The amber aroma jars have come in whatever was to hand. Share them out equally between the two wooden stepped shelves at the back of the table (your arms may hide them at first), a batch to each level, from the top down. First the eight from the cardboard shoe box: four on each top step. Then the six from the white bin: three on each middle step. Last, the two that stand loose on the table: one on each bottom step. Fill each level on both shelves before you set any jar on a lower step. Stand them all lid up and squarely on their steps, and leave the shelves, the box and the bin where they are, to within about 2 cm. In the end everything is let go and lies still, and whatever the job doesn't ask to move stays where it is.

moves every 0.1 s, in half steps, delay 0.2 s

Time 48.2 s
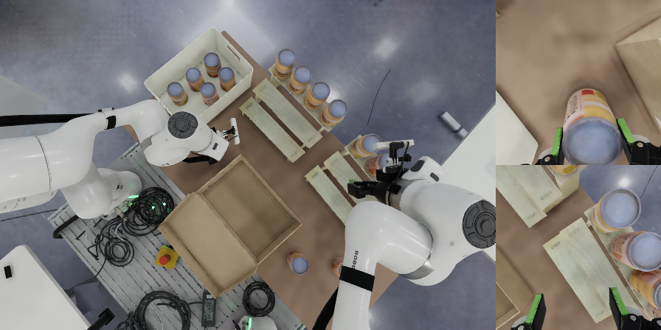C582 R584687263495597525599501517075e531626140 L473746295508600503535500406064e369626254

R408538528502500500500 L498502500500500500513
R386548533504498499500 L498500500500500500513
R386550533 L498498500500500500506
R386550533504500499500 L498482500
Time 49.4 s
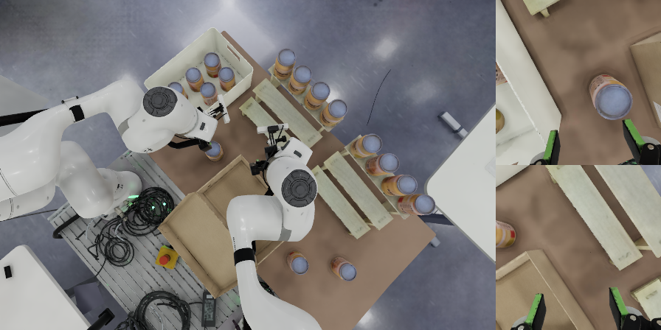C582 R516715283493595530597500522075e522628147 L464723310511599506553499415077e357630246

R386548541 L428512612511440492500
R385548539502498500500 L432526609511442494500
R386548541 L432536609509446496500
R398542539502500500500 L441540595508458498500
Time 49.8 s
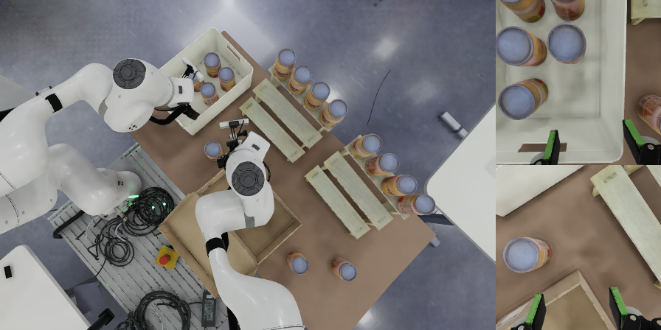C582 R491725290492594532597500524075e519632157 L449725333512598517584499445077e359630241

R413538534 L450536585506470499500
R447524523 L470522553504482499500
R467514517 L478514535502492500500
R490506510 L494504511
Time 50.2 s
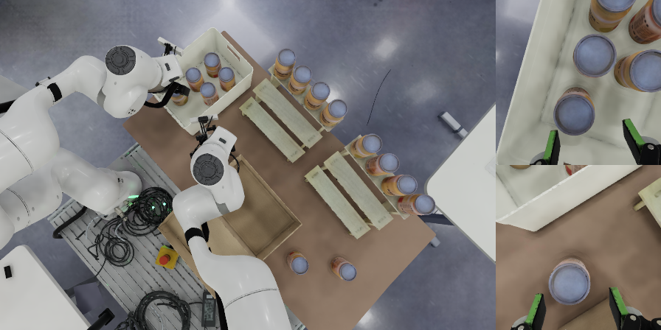C582 R472733295492594533597500525075e516638166 L438732351509597524595499468077e367628244

R499502504 L496500503
hold
hold
hold
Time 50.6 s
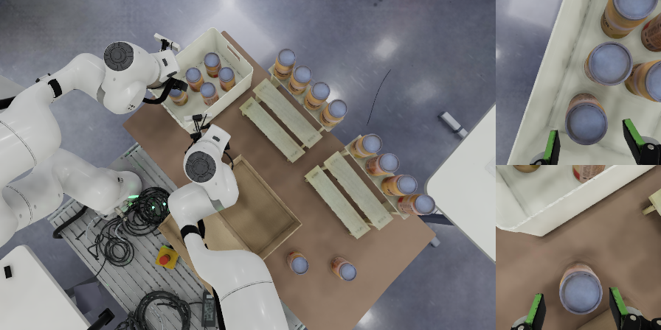C582 R471734296492594533597500525075e514640168 L438732352509597524595499468077e368628245

R506508501
R508514500500500502500
R508532500 L494518501500496502500
R504544501 L493534504500494502500
R500552500 L495558505
R500552502 L499566504
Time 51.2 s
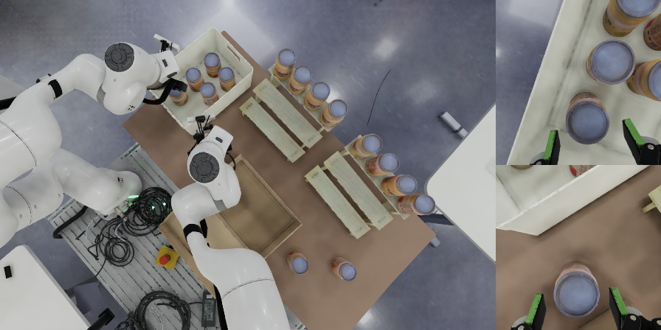C582 R472739296491594533597500525075e515641169 L436735352507597524595500470077e369627247

R500538502 L501552504
R500526502 L503532504
R500508502500500500468 L502512502502498500468
R500504500500500500468 L500506502502498500468
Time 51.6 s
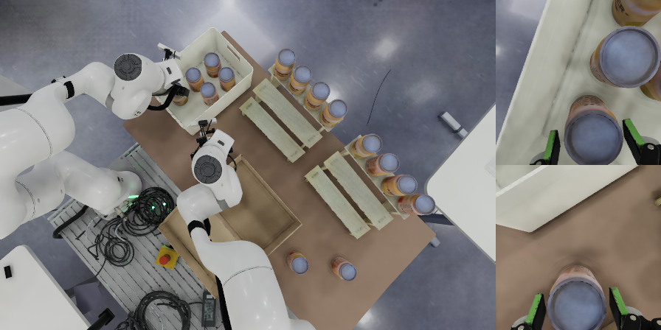C582 R472747296491594533597500525075e515643172 L436746352507597524596500470077e373626252

R500502502500500500471 L500502502502500500471
R500502500500500500480 L500498502500500500480
R502484500500500500480 L500482502500500500480
R504468499500500500480 L500466502500500500480
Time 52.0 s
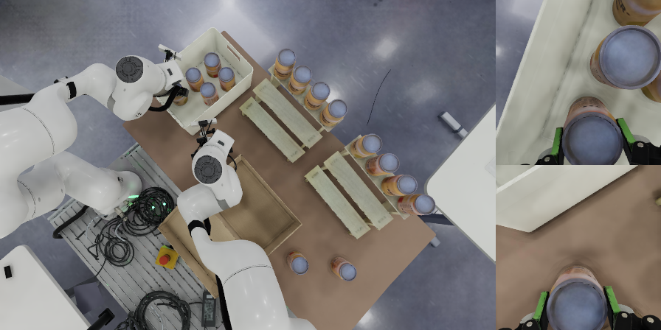C582 R472748296491594533597500525064e515643171 L436746352507597525596500471064e373626251

R513424495 L506424499
R520396490500502500490 L511396494
R535376483500504500490 L530382486498504500490
R542378477498506500490 L541388482
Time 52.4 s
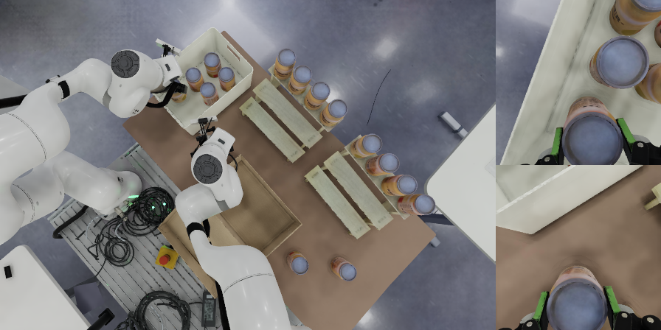C582 R475734296492594534597500524064e515639166 L437733353507596526596500471064e370627247

R556402475498506502490 L574414473498508500490
R564422471498506502490 L593428465500512500490
R586462462500512502490 L614448457498516500490
R605484453500516500490 L616454459498516500490
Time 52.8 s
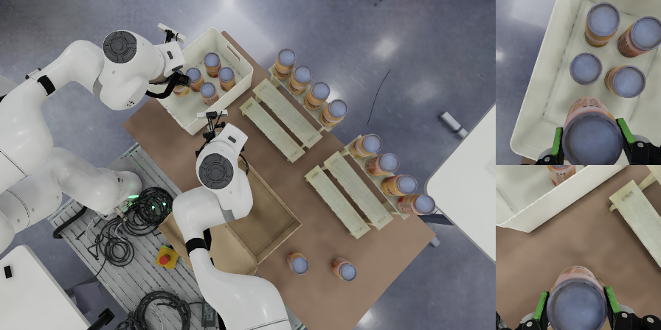C582 R486713291494594534598500519064e518631154 L451713347509596525593501465064e367629243

R620500446500520500490 L620470460498520500490
R618500446500522502490 L624480457500522500490
R618502448500524500490 L624496455498524498490
R618502448502524500490 L626502459500524498490
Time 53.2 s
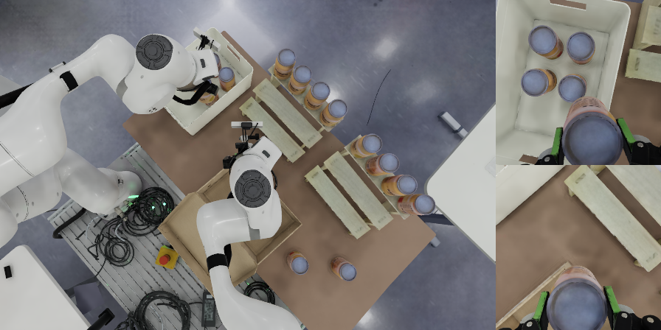C582 R510711281499594533600500504064e520626143 L475707337512597523587501451064e373627250

R619504450502524500490 L626510459500524500490
R620502448502526502490 L626510459500524500490
R620502448500526502490 L626508459500524500490
R619502450500526500490 L625508461500524500490
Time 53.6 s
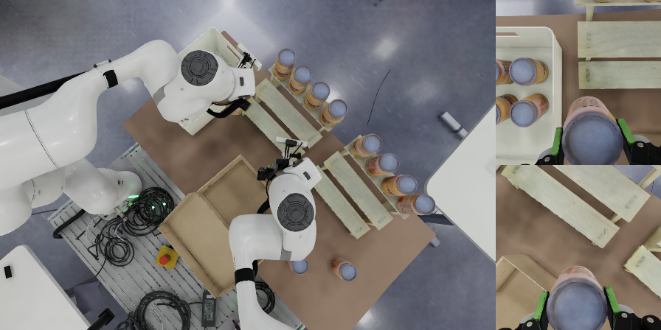C582 R536712270505594533599500485064e521624134 L501708327516597520576501435064e384626261

R619502450502526500490 L626510459500524500490
R619502450502526500490 L628510456500522500490
R620502448502526500490 L626508459500520500490
R620502450500526500490 L626508457500518500490
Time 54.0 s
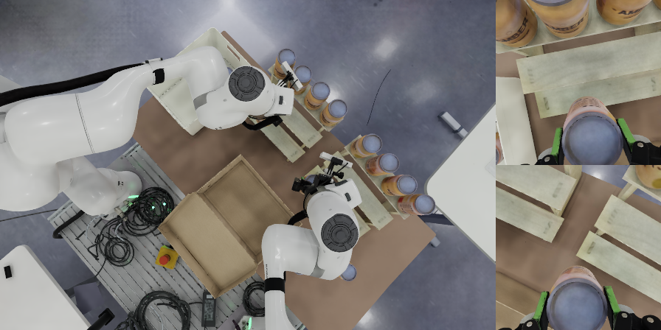C582 R562712260512594532594500466064e522623128 L527711318520596517563501422064e400630274

R619502452500524498490 L611508464500514502490
R621502452500522498490 L596506471500510502490
R621504452500520500490 L564500481
R621502454500518500490 L541498490
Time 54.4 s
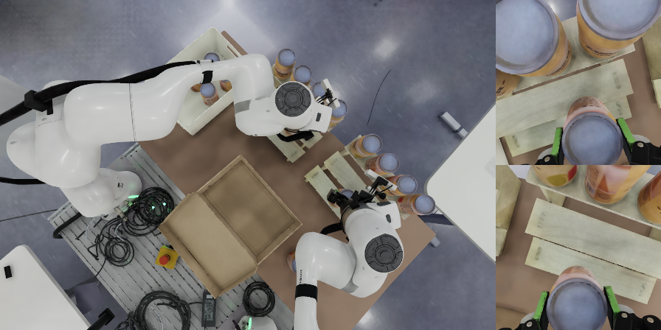C582 R587713248518594529586500449064e525623127 L550713310521597515554501416064e415638283

R606502461500514500490 L514500497
R589500468502510500490 L506500499
R557500480
R538500488500502502490
